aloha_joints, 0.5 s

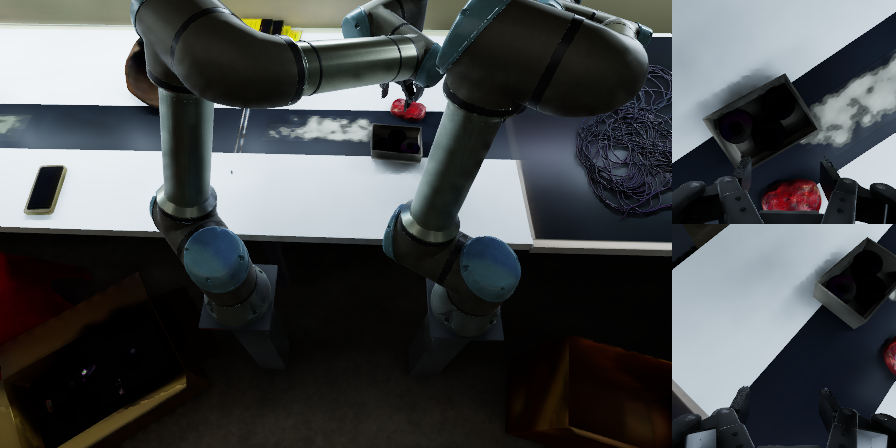R joints 60 -77 103 -97 -84 19, 474 -350 132, -22 26 -94, 76 65 0, 63. L joints 41 -70 94 -114 -91 -13, 495 -102 147, 0 0 -100, 57 82 0, 64. Camera -347 -1 976, 49 4 -87, 5 -100 -2
[0.724, -1.230, 1.644, -1.991, -1.582, -0.227, 0.73, 1.044, -1.347, 1.793, -1.691, -1.471, 0.327, 0.71]

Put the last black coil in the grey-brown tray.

done
